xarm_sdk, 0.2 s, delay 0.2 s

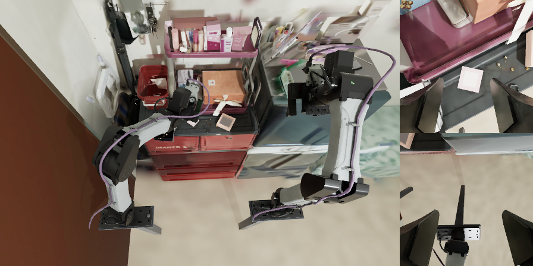R 271 -350 302, 47 -2 -88, -2 -100 1, 87. L 436 29 90, 70 -37 -61, -47 -88 0, 64. Camera -122 24 923, 47 -3 -88, -5 -100 1
right.set_servo_cartesian([270.9, -349.8, 302.1, 179.4, -28.0, -1.1])
right.set_gripper_position(850)
left.set_servo_cartesian([436.3, 29.3, 90.0, 179.9, -52.6, -27.8])
left.set_gripper_position(629)

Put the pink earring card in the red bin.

right.set_servo_cartesian([270.8, -349.7, 302.1, 179.5, -28.0, -1.1])
left.set_servo_cartesian([433.1, 24.1, 70.0, 179.5, -49.3, -28.7])
left.set_gripper_position(643)
